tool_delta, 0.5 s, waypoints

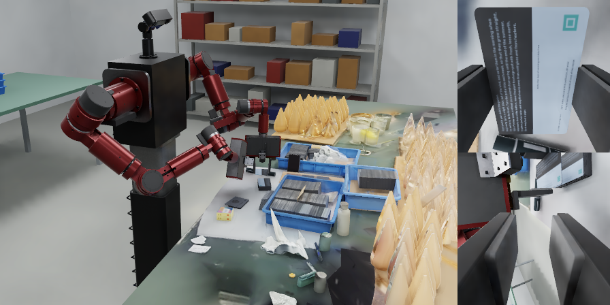R 60 704 1821, 28 44 85, -14 90 -42, 21. L 141 783 1933, -2 100 -8, -100 -1 6, 53. Camera 869, 0 34 94, 100 0 0

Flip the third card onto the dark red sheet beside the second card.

R500500500500500500499 L546551452494538525496
